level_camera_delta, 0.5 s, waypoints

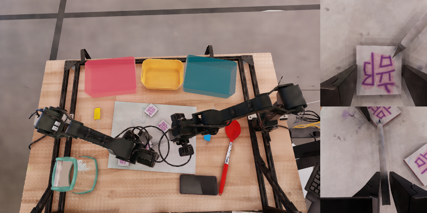R 43 908 164, -51 86 -11, -20 0 98, 8. L -84 953 138, 25 93 27, 76 -1 -66, 49. Camera 972, -2 94 33, 100 2 0

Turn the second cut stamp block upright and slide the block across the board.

R501500500500500500492 L499499502501540500495
